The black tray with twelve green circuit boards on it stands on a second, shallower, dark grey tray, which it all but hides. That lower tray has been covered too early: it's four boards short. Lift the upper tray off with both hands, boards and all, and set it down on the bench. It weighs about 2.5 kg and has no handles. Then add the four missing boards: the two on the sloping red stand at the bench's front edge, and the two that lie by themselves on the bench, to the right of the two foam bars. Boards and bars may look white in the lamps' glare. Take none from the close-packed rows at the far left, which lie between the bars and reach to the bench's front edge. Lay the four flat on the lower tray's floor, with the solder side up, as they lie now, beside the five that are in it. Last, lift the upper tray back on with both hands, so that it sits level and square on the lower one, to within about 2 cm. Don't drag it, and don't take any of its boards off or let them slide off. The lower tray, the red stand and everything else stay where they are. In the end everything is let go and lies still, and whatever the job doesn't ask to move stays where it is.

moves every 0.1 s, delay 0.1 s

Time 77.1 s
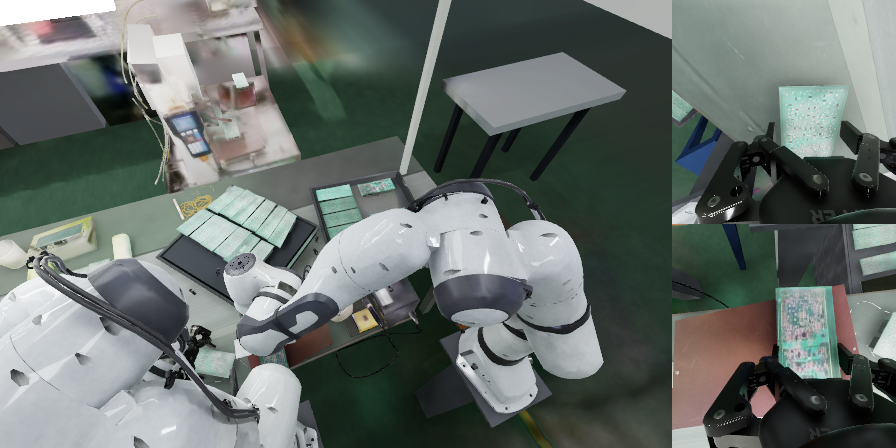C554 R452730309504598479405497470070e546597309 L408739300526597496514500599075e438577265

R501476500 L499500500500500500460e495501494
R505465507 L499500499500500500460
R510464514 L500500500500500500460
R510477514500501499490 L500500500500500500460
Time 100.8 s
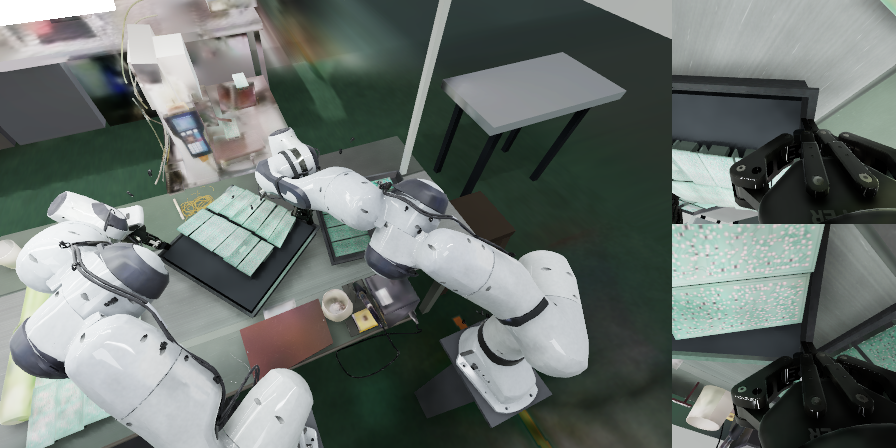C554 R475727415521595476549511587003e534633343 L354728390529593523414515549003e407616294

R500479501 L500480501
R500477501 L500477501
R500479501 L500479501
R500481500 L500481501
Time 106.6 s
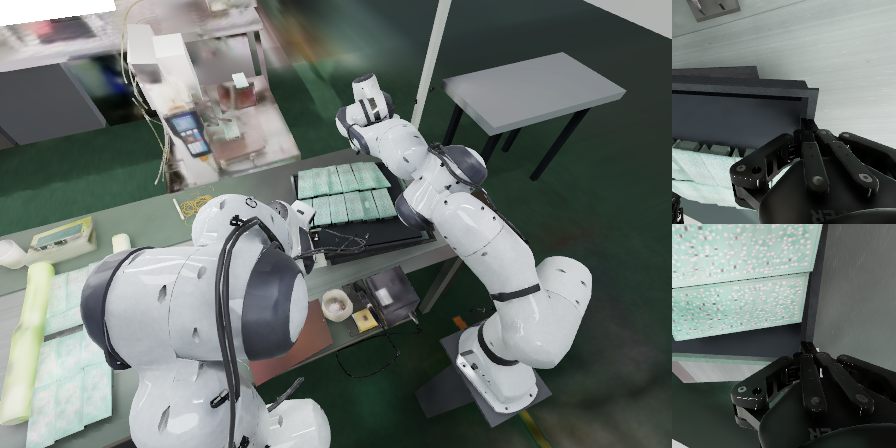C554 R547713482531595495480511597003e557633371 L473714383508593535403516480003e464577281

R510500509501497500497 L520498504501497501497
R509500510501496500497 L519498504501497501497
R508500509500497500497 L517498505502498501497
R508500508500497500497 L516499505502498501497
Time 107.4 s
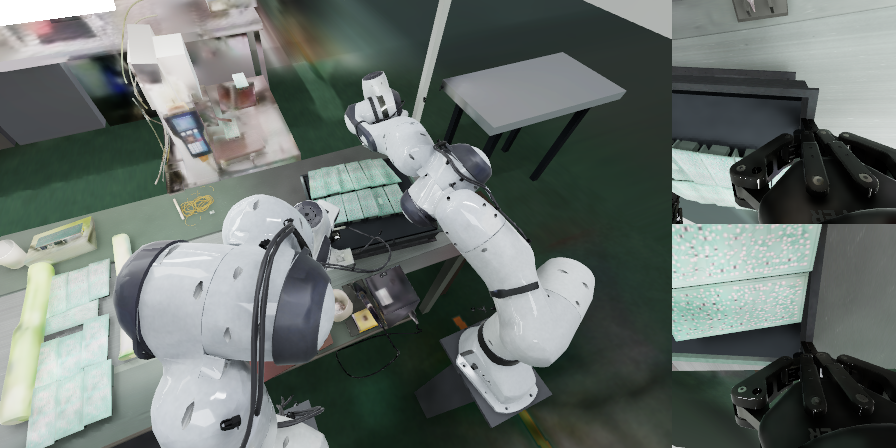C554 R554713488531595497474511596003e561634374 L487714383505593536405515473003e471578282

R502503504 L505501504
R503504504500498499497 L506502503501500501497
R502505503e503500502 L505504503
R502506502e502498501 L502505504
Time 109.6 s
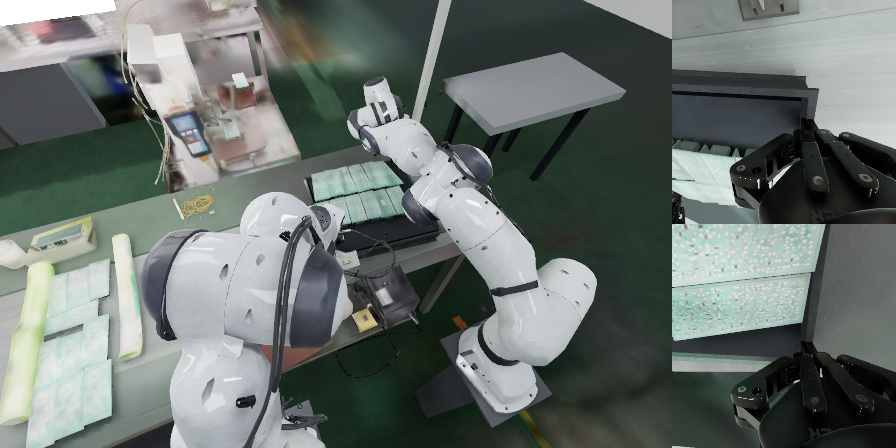C554 R557719490531595499471510595003e562635375 L491719385504593537405515473003e474580286

R499505499 L500506500
R499505499 L500505501
R499505499 L500505501
R499505499 L500504501
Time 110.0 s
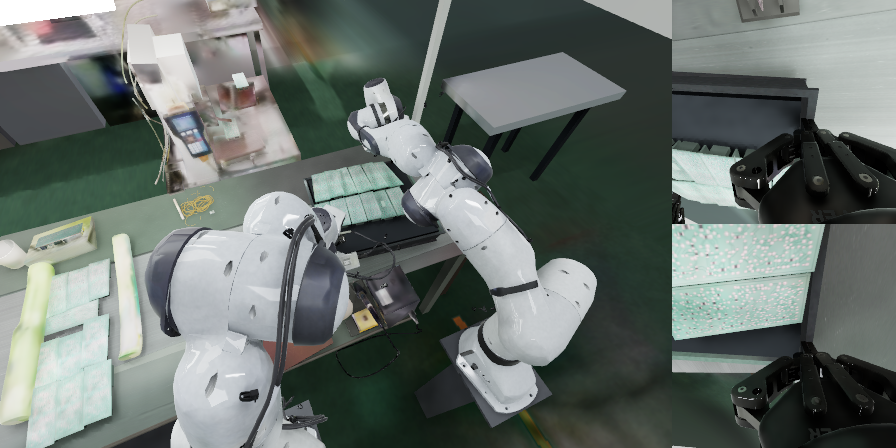C554 R557719490531595499471510595003e562636375 L491720385504593537405515473003e475581287

R499505499 L500504501
R499505499 L500504501
R499505499 L500504501
R499505499 L500504501
R499505499 L500504501
R499505499 L500504501
R499505500 L500504501
R499503500499501500514 L499502501500499500514
R500501500499501500505 L499500501500499500505
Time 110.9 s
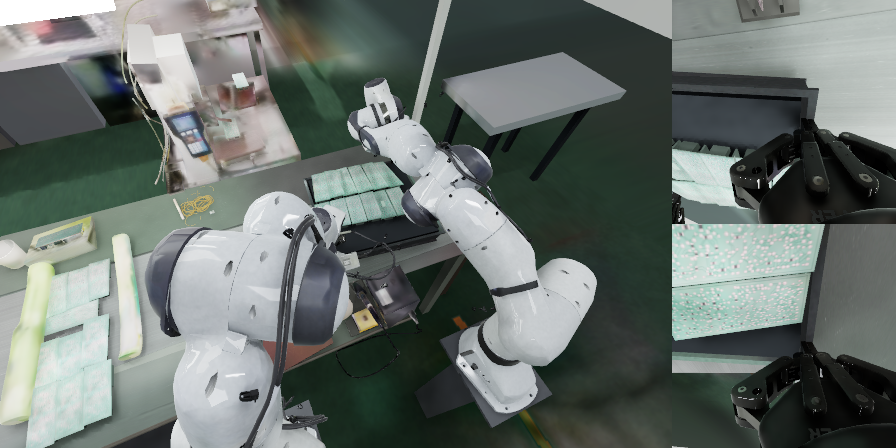C554 R557719490531595499471510595003e562636375 L491720385504593537405515473003e475581287

R500500501 L498500500
R501500499499500500495 L497506491497500500495
R500491501 L496498492
R501482502 L496489492
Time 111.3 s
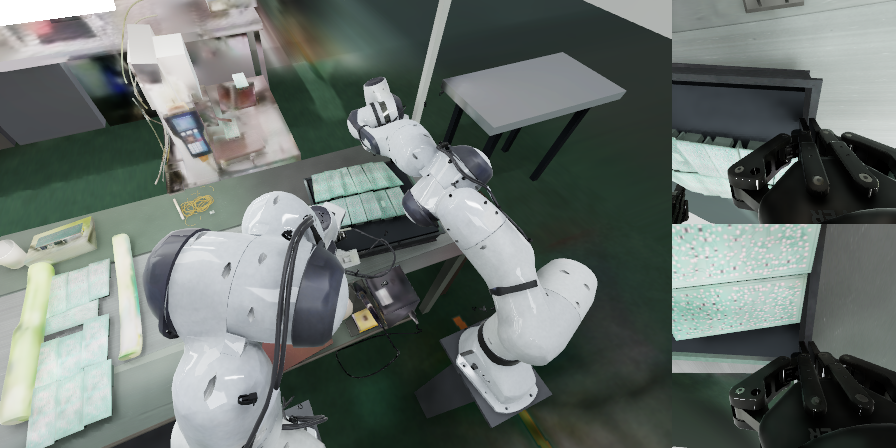C554 R556719490531595499472511595008e563636376 L491718387505592539405516473008e474580286

R502465500500500500516 L494474491497500501514
R503456499500500500516 L492466490497500501514
R504455490500500500540 L487463489497500501540
R505458484499500499540 L485465488497500501540
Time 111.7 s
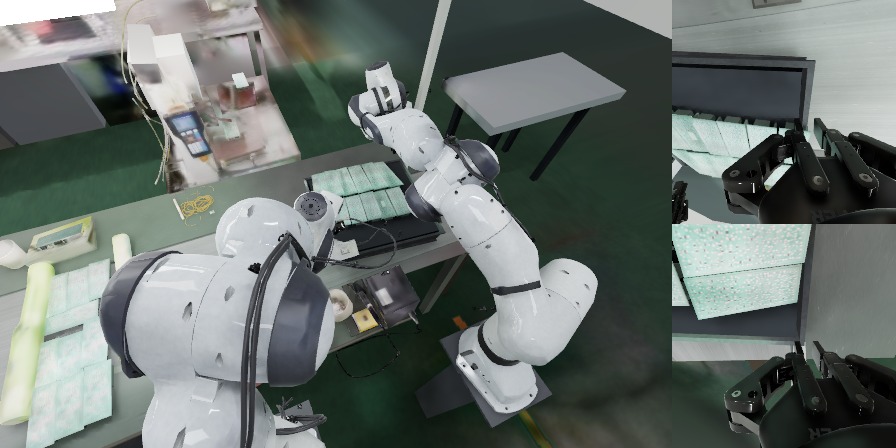C554 R556704490530595499472510595022e564630375 L489703386505592540405517473022e470575275

R506471484499500499540 L487477489497500501540
R505479488500500499540 L491486490497500501540
R505493495500500499540 L496501492497500501540
R504499498500500499535 L498506494497500500539
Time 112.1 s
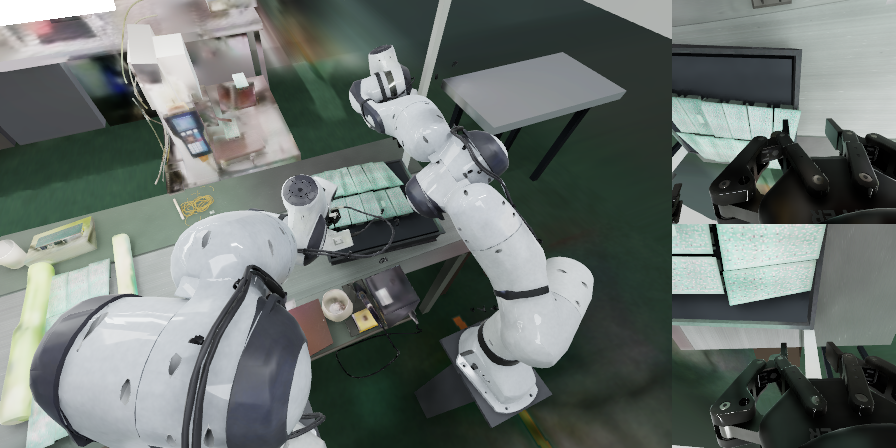C554 R557692485530595499472510595057e562621369 L485691385504592539405516473054e466572264

R502502500500500499526 L499509494497500500529
R503502501500500499517 L499509495497500500520
R502501501500500499509 L499509495498500501511
R502501500 L499508495
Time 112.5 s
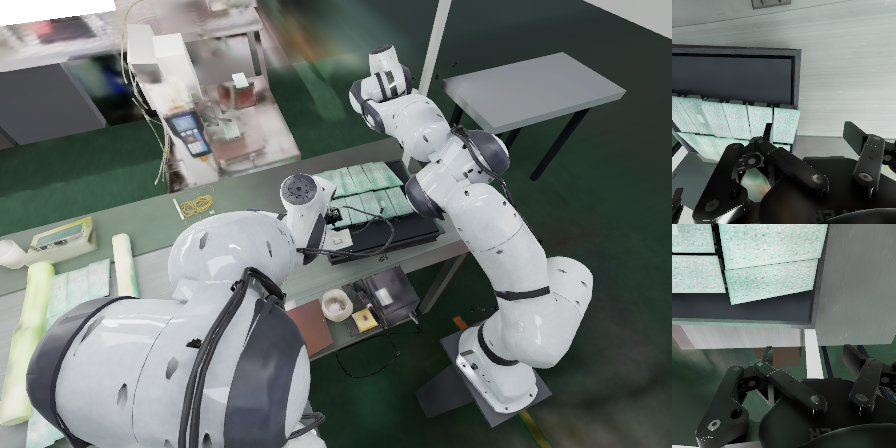C554 R557692485530595499471510595087e562620369 L485691384504592539405516473087e466572264

L499505497
L499502498
L499502498
hold
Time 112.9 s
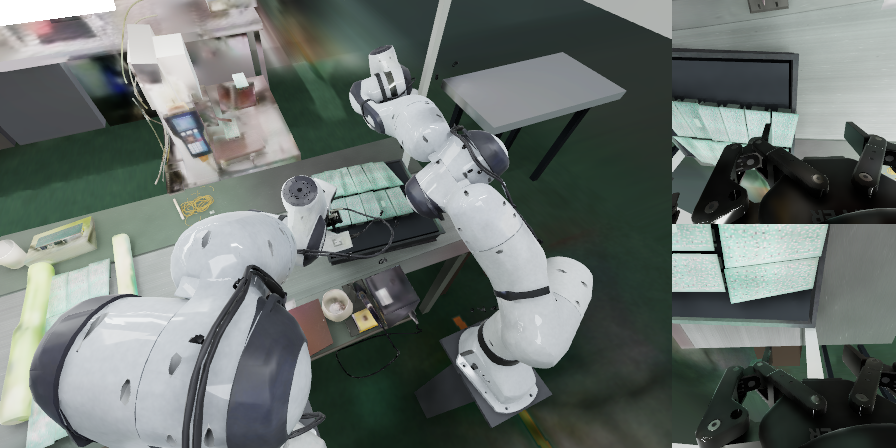C554 R558692485531595499472510595087e562620369 L485693383504593538405515472088e466572264

hold
hold
hold
hold
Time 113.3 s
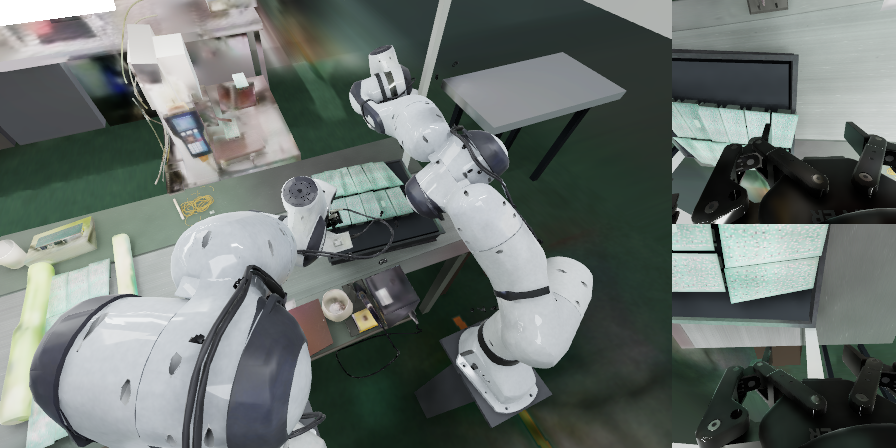C554 R558692485531595499472510595087e562620369 L485693383504593537405515472088e466572264

hold
hold
hold
hold
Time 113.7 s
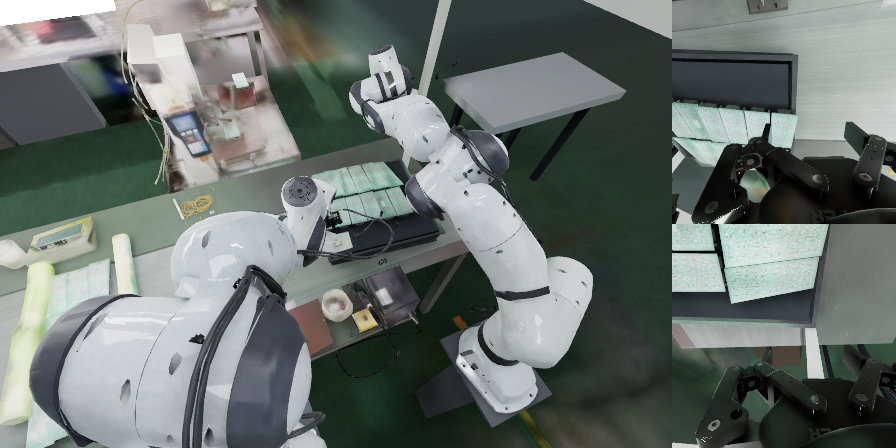C554 R558692485531595499472510595087e562620369 L484693383504593537405515472088e466572264

hold
hold
hold
hold
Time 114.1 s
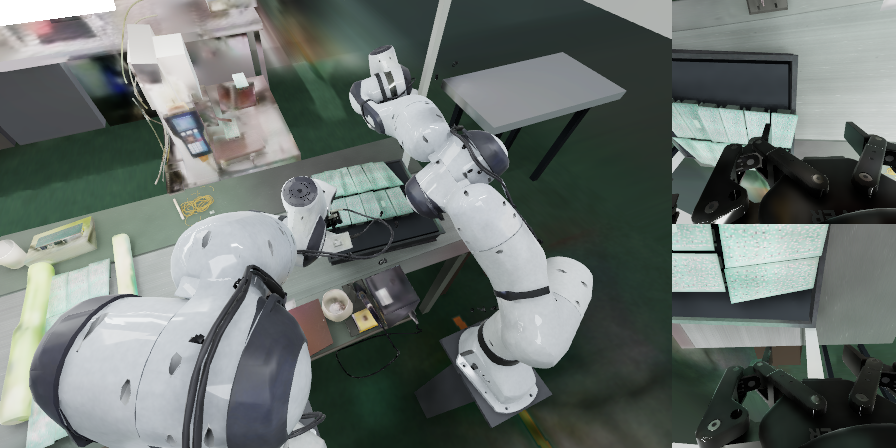C554 R558692485531595499472510595087e562620369 L484693383504593537405515472088e466572264

done
